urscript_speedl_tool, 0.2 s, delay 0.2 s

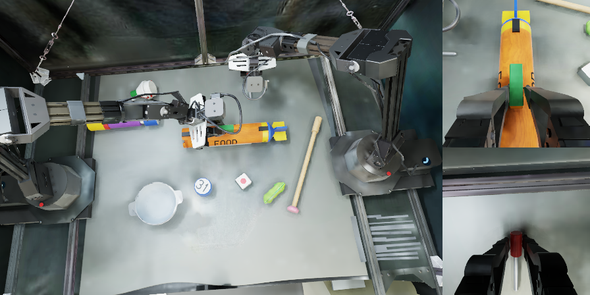R 89 820 541, 0 100 7, 100 0 4, 16. L -8 744 309, 70 72 7, 7 3 -100, 16. Camera 835, -1 95 32, 100 1 0

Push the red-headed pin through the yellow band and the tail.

speedl(in_tool([-0.066, 0.023, -0.078, 0.02, -0.08, -0.03]), a=5) # right
rq_move(255) # right
speedl(in_tool([0.000, 0.000, 0.000, 0.00, 0.00, 0.00]), a=5) # left
rq_move(255) # left
